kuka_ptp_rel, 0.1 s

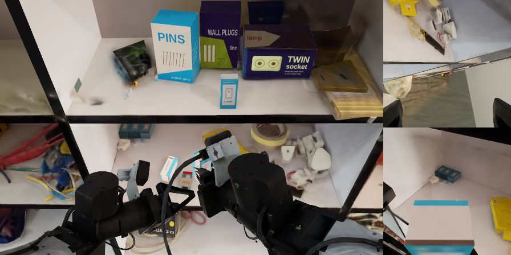R joints 51 75 48 7 14 6, 297 20 233, 76 55 -34, 58 -81 -2, 23. L joints -22 71 21 28 32 -56, 278 68 143, 52 -79 -31, -16 -45 88, 77. Camera -80 1 728, 70 7 -71, 7 -100 -3

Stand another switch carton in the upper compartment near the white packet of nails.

R: PTP_REL {A1 1.78, A2 2.69, A3 7.02, A4 -6.33, A5 4.51, A6 2.75}
R: GRIP(0.0)
L: PTP_REL {A1 -1.97, A2 2.33, A3 2.03, A4 -2.08, A5 -6.47, A6 3.52}
L: GRIP(69.0)
